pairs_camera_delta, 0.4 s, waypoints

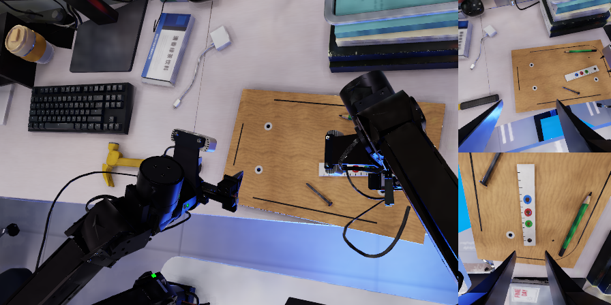R 277 14 723, 35 20 91, 6 -98 20, 47. L -20 30 751, 54 -37 76, 84 26 -48, 88. Camera 830, -42 -23 -88

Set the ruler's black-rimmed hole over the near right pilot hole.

R: position x=+18 y=+14 z=+36 rotation rx=-1.1 ry=-0.2 rz=+0.5 grip=-1 | L: position x=+0 y=+0 z=+0 rotation rx=+0.1 ry=+0.0 rz=+0.0
